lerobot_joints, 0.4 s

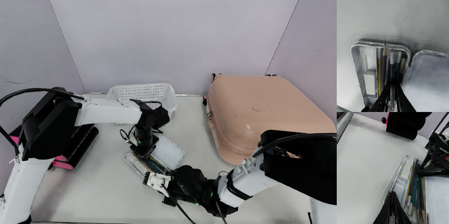R joints 71 121 45 47 5 -18, 171 52 26, 37 80 -47, 92 -24 31, 0. L joints -47 130 97 -59 -1 -102, 290 98 22, 0 3 -100, 83 -56 -2, 7. Camera -88 6 601, 75 0 -66, 2 -100 2
{"right_j1.pos": 71.2, "right_j2.pos": 120.6, "right_j3.pos": 44.8, "right_j4.pos": 47.4, "right_j5.pos": 5.3, "right_j6.pos": -18.3, "right_grip.pos": 0, "left_j1.pos": -46.7, "left_j2.pos": 130.1, "left_j3.pos": 97.4, "left_j4.pos": -59.4, "left_j5.pos": -0.9, "left_j6.pos": -102.4, "left_grip.pos": 7}

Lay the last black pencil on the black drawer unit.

{"right_j1.pos": 71.2, "right_j2.pos": 120.6, "right_j3.pos": 44.8, "right_j4.pos": 47.4, "right_j5.pos": 5.3, "right_j6.pos": -18.3, "right_grip.pos": 0, "left_j1.pos": -46.7, "left_j2.pos": 128.6, "left_j3.pos": 98.9, "left_j4.pos": -61.6, "left_j5.pos": -1.2, "left_j6.pos": -102.4, "left_grip.pos": 0}
